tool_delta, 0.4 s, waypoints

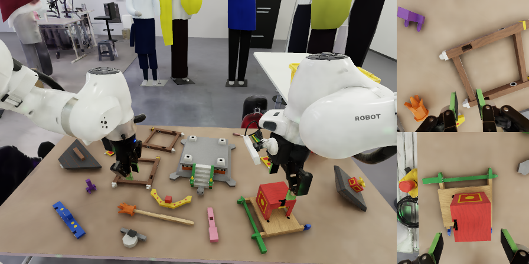R 232 451 401, 0 100 -1, -19 0 98, 88. L -203 518 503, 2 100 5, 29 -5 96, 34. Camera 577, 1 57 82, 100 -2 0

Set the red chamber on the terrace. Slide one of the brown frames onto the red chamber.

R500499501500500501500 L507502504505502476500
